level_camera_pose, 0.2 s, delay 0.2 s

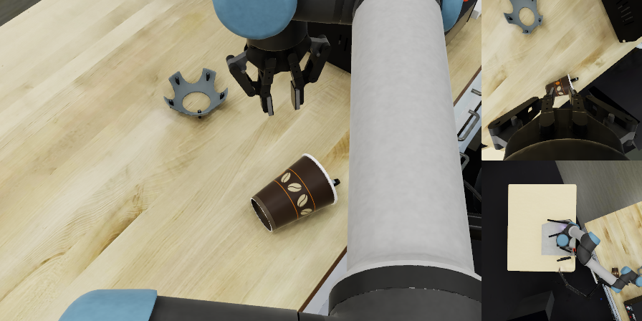R 59 581 553, 12 99 -8, 97 -10 21, 30. Camera 773, 0 79 61, 100 -1 0
R515645388512599492597490521030

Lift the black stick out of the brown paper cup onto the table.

R526656397500597477589490456029
